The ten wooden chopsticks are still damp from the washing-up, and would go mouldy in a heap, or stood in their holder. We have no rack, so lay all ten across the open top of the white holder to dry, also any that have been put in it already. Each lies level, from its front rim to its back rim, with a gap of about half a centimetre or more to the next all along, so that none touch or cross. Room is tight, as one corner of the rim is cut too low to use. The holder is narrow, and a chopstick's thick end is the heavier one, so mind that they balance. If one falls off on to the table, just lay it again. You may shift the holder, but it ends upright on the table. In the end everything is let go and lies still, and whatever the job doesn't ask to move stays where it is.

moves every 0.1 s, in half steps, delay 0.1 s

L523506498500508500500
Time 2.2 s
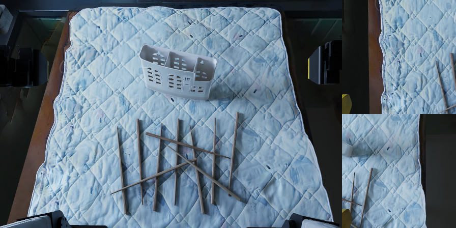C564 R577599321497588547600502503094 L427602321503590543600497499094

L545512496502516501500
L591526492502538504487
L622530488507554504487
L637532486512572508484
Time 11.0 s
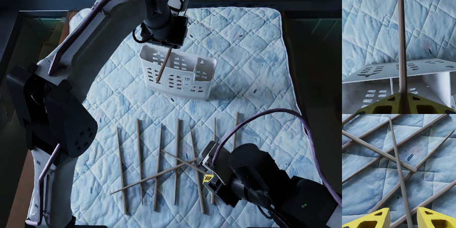C564 R522658289451577539559497580024 L500630363520593532595490470005

R495496504 L487496513505494503496
R498498503 L489496514505494503496
L490496512505494503496
L491496511506494502496
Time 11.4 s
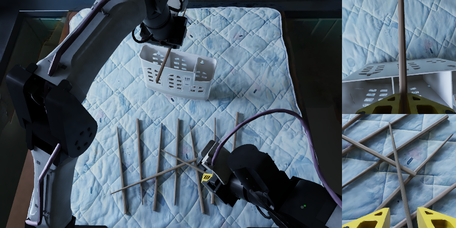C564 R522657290450576541560497580024 L499629363519593532595490470005

L495498508504496500496
L498498506
hold
hold
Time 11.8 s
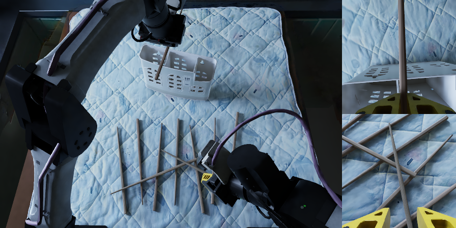C564 R521657290450576541560497580024 L498629364518592534596492472005

hold
hold
L501496498
L501494498
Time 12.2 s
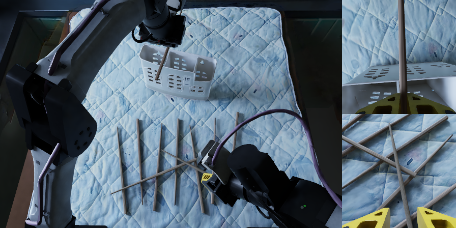C564 R521657290450576541560497580024 L498630364518592534596492472005

L501494498
L499494497
L499494497
R502512501497488491500 L496502495497498501509
R501524506495480482500 L490506494496498502500
R502532508493472477505 L488514492493496503500
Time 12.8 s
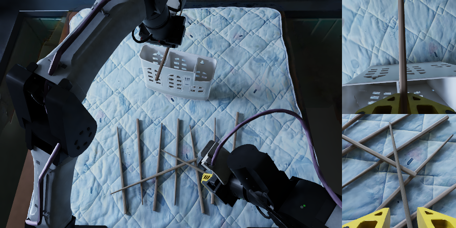C564 R522659289451578540559496581024 L498630364518593534596492472005

R497524512495468478505 L485522490492496505500
R488512516494472487500 L487518494493496503500
R481508514492480490500 L489518495495498504500
R482512513488488490500 L494510498
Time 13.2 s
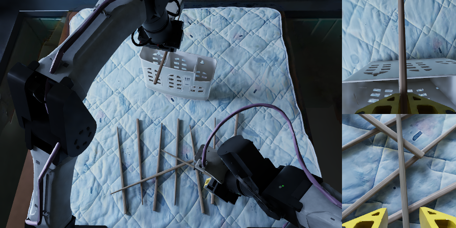C564 R524668289461588527549495587028 L497634363516594531596492474005

R485516509486492489500 L496512500496498502500
R486512510488494492500 L496510500
R486508510491496496500 L497508501
R487500509494496498500 L497508501
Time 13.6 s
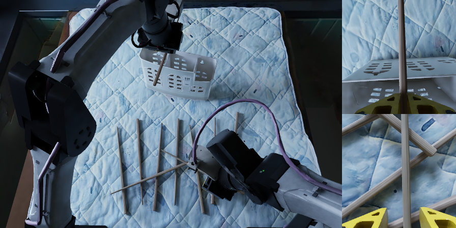C564 R524672290468593519546498589028 L496635363515594530596493474005

R491502506494498498500 L497508501
R496502502 L497508501
L497508501
L497506501
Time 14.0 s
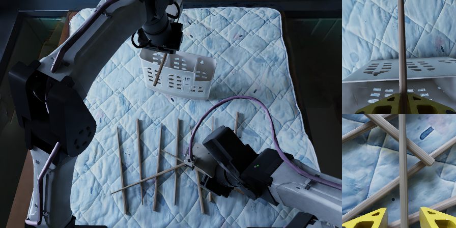C564 R522673291469593518546498589028 L496635363515594529596493474005

L497504501
L499504502
hold
hold
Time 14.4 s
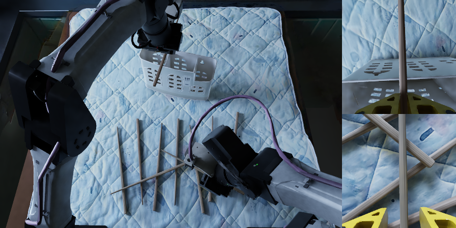C564 R522673291468593517545499589028 L496636363515594529597493475005

R500500496
R500500496
R500500496
R500500496
R502502497
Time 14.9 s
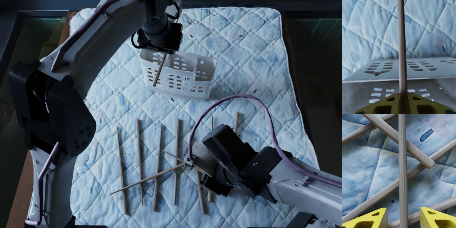C564 R522673291468593517545499589028 L496636363515594529597493475005

R500500496
R500500496499500502472 L500502500499500502514
R502502497499500502472 L500502500500500500506
R503502495497500501489
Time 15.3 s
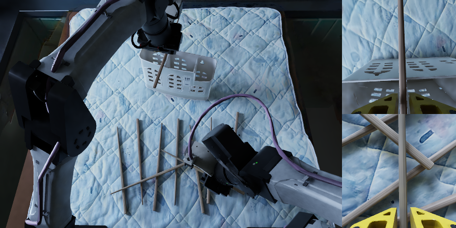C564 R522672291468593517545500589008 L496636363515594529597493475012

R503502495
R503502495
R502502497
R504502498
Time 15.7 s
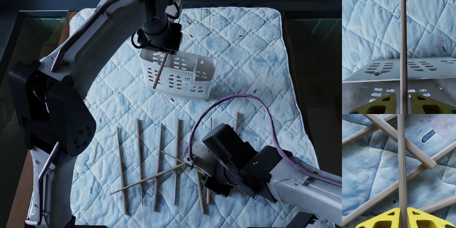C564 R522672291467593516545501590005 L496636363515594530597493475012

R504502498
R504502498 L500500500
R503486499507500504496 L500496500
R504470500514500511496 L500492500
R513432506517502514496 L500482500504500498500
R514398519520504517496 L500472500507500497500
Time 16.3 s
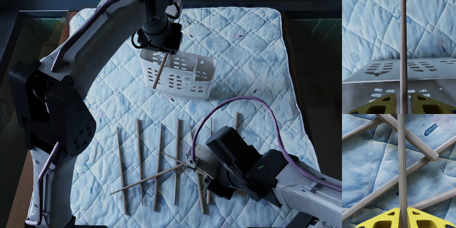C564 R523671289466592517545500589005 L496636363515594530597493475012

R533368533515520514496 L497456486508500495504
R548348543507534512496 L492438471512500493500
R562340552497550508496 L479430425514508493506
R569346551490560505496 L471422389517514492500
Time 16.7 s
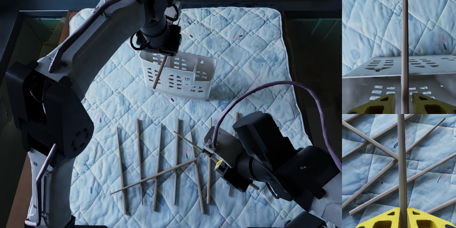C564 R530651295461588529557498582005 L494636360514595529597493475015

R553366570486570507496 L468426358522532492507
R534380588484576511496 L477434355524546492506
R490418615484584514496 L486456348523562493507
R459446638487590513496 L491472347522572495505
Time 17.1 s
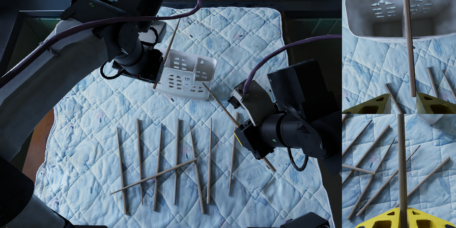C564 R537630307468588535581507558005 L485628337518593532593494465023

R427476643490596512496 L501486344521578497505
R405480648497598512496 L507490338521582497500
R393478652504596512496 L526518348519582496500
R389476655510594511496 L540546359517580496500
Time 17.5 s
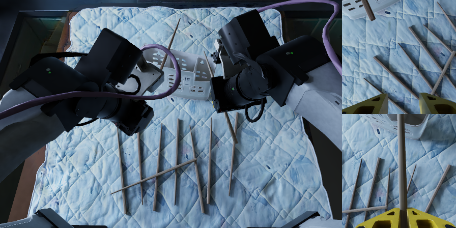C564 R525630325480593531597514520005 L482629311528591531576499434027

R398484648511580509496 L559586400514570497500
R407494638508568505496 L572608439515562495500
R435504613506548502496 L572604480515542491500
R452510593507530497496 L571588500514528485500
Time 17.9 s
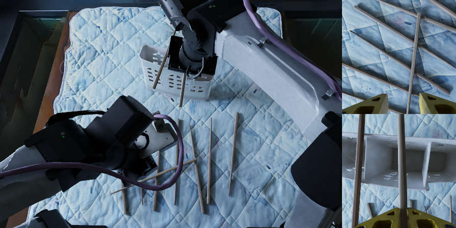C564 R506631348488593535597518486005 L487646293534592522549503413027

R475510565504518493496 L562556511514518483500
R483504553504510493496 L552536515514512483500
R493498536506508494496 L542508513512510484500
R499494523509506494496 L532494509510508485500
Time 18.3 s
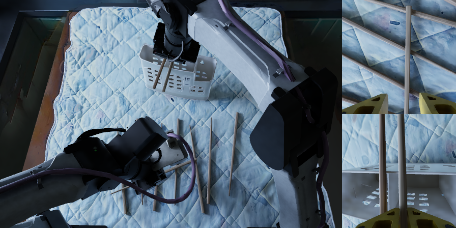C564 R501635357492594534596517477005 L492660292536591521543504410027

R502492515510504495496 L525486506508508488500
R500490519512504496496 L518488502505508492500
R500488522511504498496 L514490497503508495500
R500488522511504498496 L510492495503506495500
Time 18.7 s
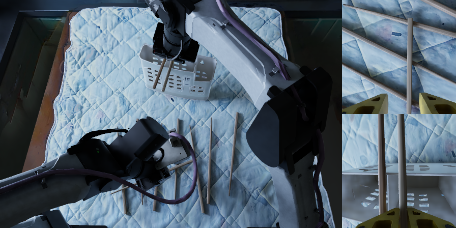C564 R501635357493594533596515477005 L495659294540589524543505410027

R499490521511504498496 L509494494502506497500
R496492517510502499496 L508494495500504496500
R496496514507502500496 L505494496
R495498508 L504494498
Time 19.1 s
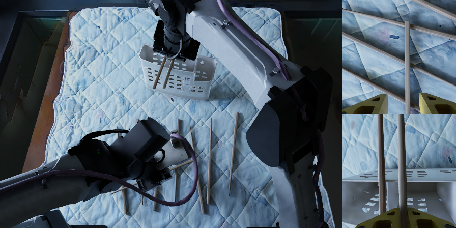C564 R502634359495593536596515476005 L495659294541588524541505409027

R495500504 L501496498
R494502501
R496500500
hold
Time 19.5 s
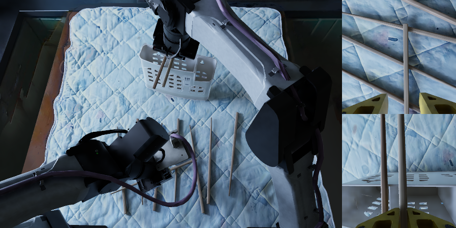C564 R502634360495592538596515475005 L496658293542588523541505409027

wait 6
R496506500496502500509 L500516500496500507500
R491510499494506498500 L500530500492502512500
R492514497494506498500 L500548500486502517500
R500518488492504495500 L500556500484502521500
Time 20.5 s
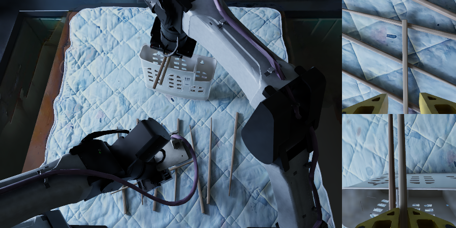C564 R499634361494592538595516474005 L495661293539589521540504409027

R509516487492502495500 L505546503485502519500
R510510492494502494500 L510534506490500515500
R509508494 L513522509494500510500
R509506494 L508518505495500508500
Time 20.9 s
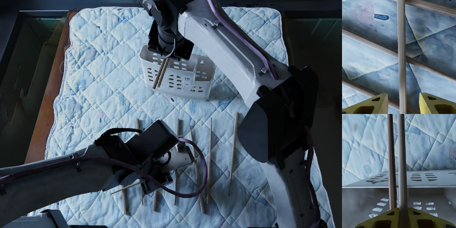C564 R499636360496593536595515473005 L494670292530595513540500408027

R509504494 L507512507497500505500
R509504494 L509506508
R509504494 L509502508
R508504495 L509500508
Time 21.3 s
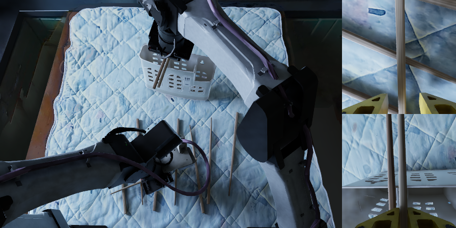C564 R499636360496593536595514473005 L494672292527596511539500408027

R505502496 L507498507
R504502498 L506500506
L506500506
L504500505
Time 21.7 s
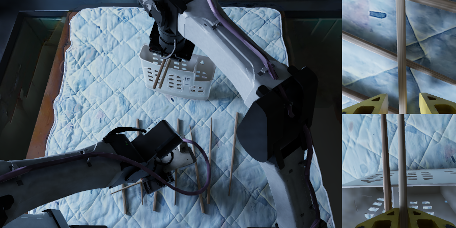C564 R500636360497594535595513473005 L495672292528595511539500408027

hold
hold
hold
hold
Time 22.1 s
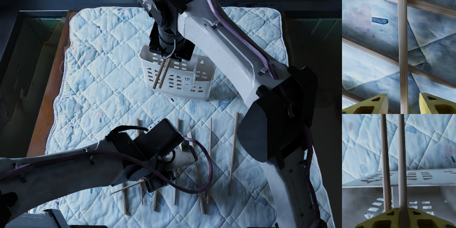C564 R500636360498594535595513473006 L496672293528595512539500408027

hold
R500502500499500502514 L498500499498500503472
R500502500499500502506 L498500499498500503472
L498500499499500502489
R500502500500500500495 L497502498
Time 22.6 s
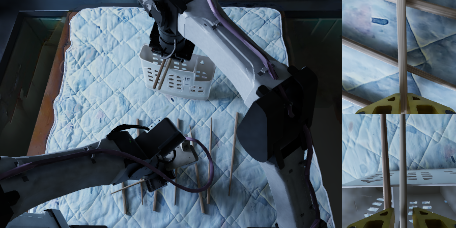C564 R500636360498594535595513473014 L496672293527596511539499408005

L497502498
hold
hold
R500498500
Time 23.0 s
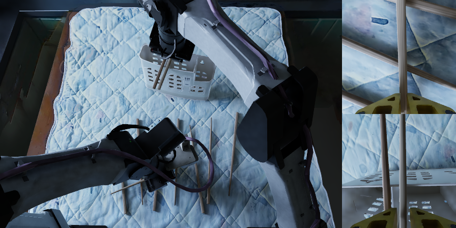C564 R500636360498594535595513473011 L496672293527596511539499408005

hold
R499492502502500504500 L497486498503500495496
R499488502 L496470500508500491496
R499478502504500505500 L488432500510498488496
R499464502507500507500 L481402500511498486496
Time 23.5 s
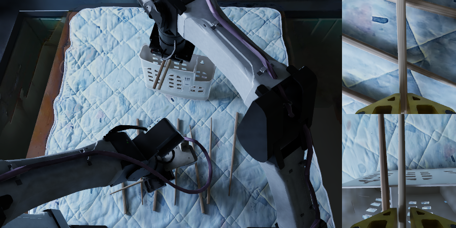C564 R500637359498594535595512472011 L495670293529595512539500408005

R509446489511500509505 L457376501507486493496
R520428477514498511505 L435360506502476497496
R551420440514496511507 L416354513496462502496
R575414413517494511500 L401360513491454506496
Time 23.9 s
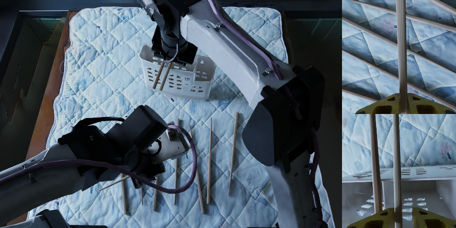C564 R502636356498594534595512472016 L490650294535591520545503411005

R591428387517488511507 L405376534488446507496
R596442383518486509505 L412390555487442506496
R583464378516482508507 L445426593488440504496
R567480370513478506505 L476462622488438504496
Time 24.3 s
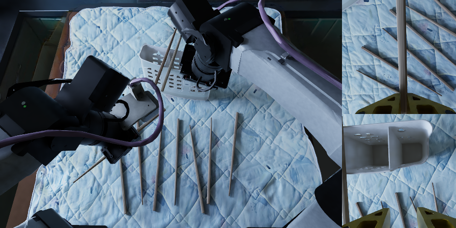C564 R518629335496593537596514476024 L478627304530591528567501426005

R519516374512476503500 L514496642489440502496
R480548380511474502500 L533504652493438500496
R430586417509476501500 L549502657501440498496
R409608453511484502500 L555496663504440498496
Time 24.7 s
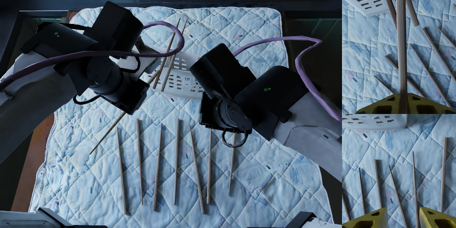C564 R523635312492592538599513490028 L481627325518595526585498447005

R399610490513492506500 L551502658506448499496
R396612507515496507500 L544510650503454499496
R415596517511502505500 L523522617499468502496
R432582521509504501500 L506526594495478504496
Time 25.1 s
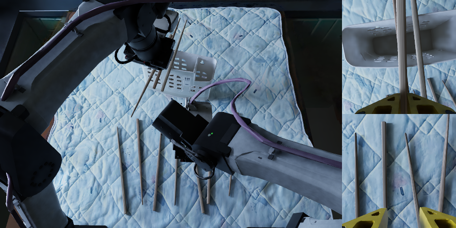C564 R510657305493593535600508499028 L492629350513594531594498466005

R457560522504506498500 L491524563494484506496
R475548520502504494500 L486520548494490506496
R485532516502504494500 L487518525494492506509
R483518515500502496500 L489518514496494507500
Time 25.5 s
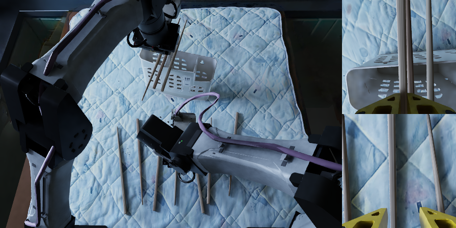C564 R506671305498594533600502498028 L493633361511595530596498471005

R483506515 L490518505497494505500
R483502515504500498500 L491516506498494503500
R487498513 L491514506498494503500
R489500510 L491516506498496503500
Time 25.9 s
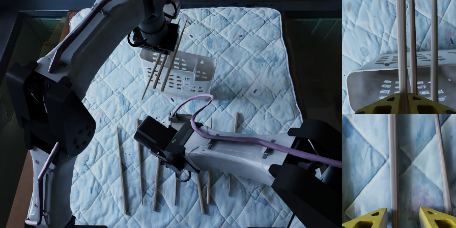C564 R505674306501595532600500498028 L493634361510596528596499472005

R493500507 L491516506498496503500
R494500506 L491516506498494503500
R494500506 L491516506498494503500
R494500506 L491516506498496503500
R494500506 L493514507498496503500
R494500506 L493510507
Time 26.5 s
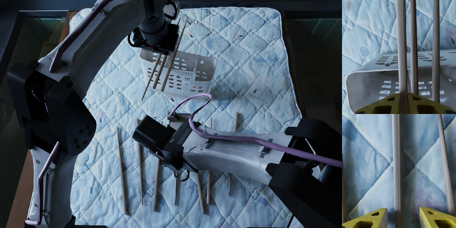C564 R504674307501594533600500498028 L492635361509596527596499472005

R496500502 L495504504
L499496502
L502490501
L502490501
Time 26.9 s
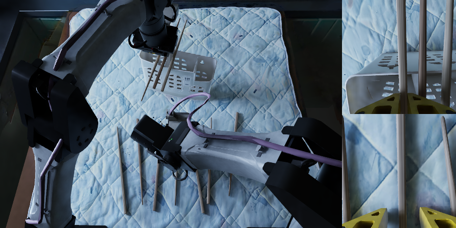C564 R504674307501594534600500498028 L491637362507596526596500473005

L502490501
L502492501
L502492501
L500494500
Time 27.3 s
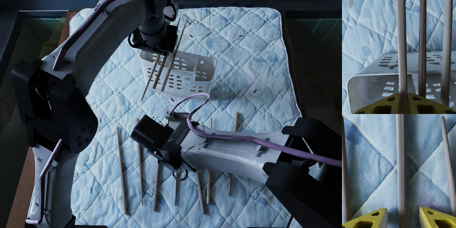C564 R504674307501594534600500497028 L491637362507596527596500474005

L500494500
L500496500
hold
R501500498498500499472 L501496498502500501514
R500500500498500499472 L501496498502500501506
R503500499498500499489
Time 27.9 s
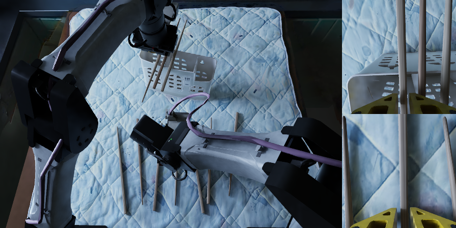C564 R503674307501594534600500498008 L491636362507596527596500474012

R506500499
R506500499
R504500498
R504500498
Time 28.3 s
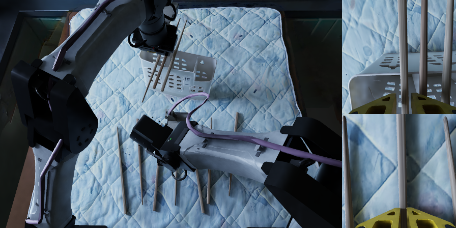C564 R503674307501594534600500498005 L491636362507596527597501474013

R504500498
R504500498 L500496500
R504484498501500503496 L500492500501500498500
R504470498503500507496 L500488500502500497500
R511432498505500510496 L500478500505500496500
R517398499507500514496 L503468499508500495500
R539362506507504514496 L499454483510500492504
R562348511506508509496 L496446469512500493500
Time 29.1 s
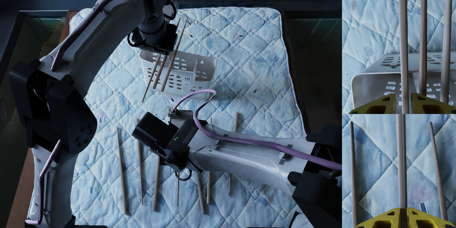C564 R505666306498594535600503497005 L491635362507596528597500474013

R576342518502512504496 L485452426511496490507
R584342518501512503496 L481460395511494490505
R581350533501512503496 L479478366510486488507
R578358545501512503496 L484484362512480484505
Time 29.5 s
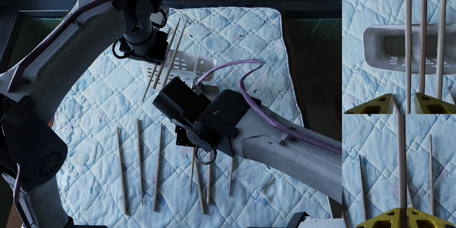C564 R516642311497593537599508489005 L486628348508595531597499476019

R534398581501512503496 L481500362513474480508
R494436610501510503496 L479512366511468479506
R445484626499508502496 L479534370511464479500
R421508630499508502496 L479548373510462478500
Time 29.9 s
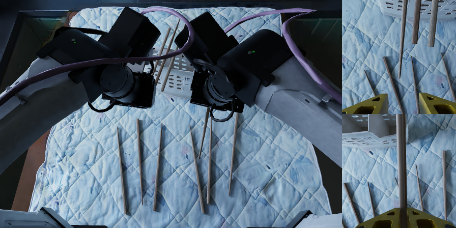C564 R520626325499592539597510479005 L481628321512593536599493486027

R414508623502508504496 L484586402510460478500
R418502621504510505496 L488616433510460478500
R440504601504508505496 L497638475508464484500
R463510583501506503496 L507642500509470487500
